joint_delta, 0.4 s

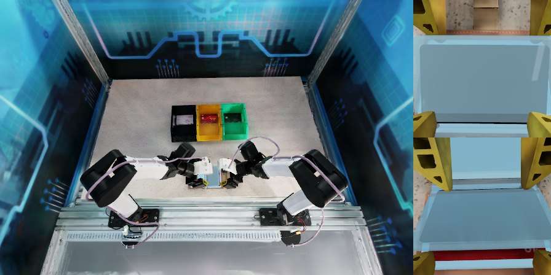R joints 34 87 24 6 -41 -44, 173 -56 21, -3 78 -63, 100 2 -2, 65. L joints -46 91 32 4 28 33, 174 15 20, 2 -69 -73, -100 -2 0, 60. Camera -166 0 942, 50 1 -86, 0 -100 -1

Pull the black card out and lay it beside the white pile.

R508512492560487533501 L501489500484499502499
